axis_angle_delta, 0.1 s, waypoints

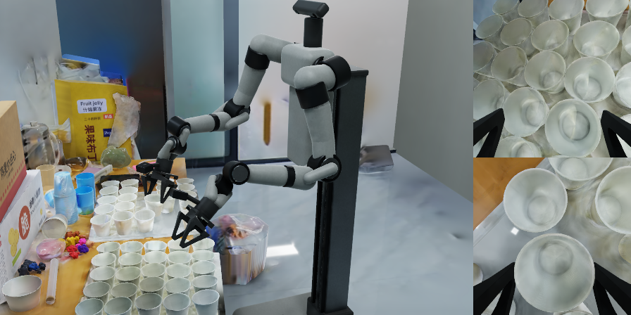R 558 -71 93, 36 24 -90, 57 -82 1, 67. L 565 293 123, 75 17 -64, 2 -97 -24, 87. Base. Camera 863 1555 832, -32 -88 -34, -94 34 0

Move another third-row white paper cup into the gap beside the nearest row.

right position: -3.3 1.0 -0.4; rotation: -0.46 0.87 -0.17 1.0; gripper: 6.5
left position: 0.0 0.0 0.0; rotation: -0.21 0.94 -0.27 0.2
base: 0.0 0.0 0.0
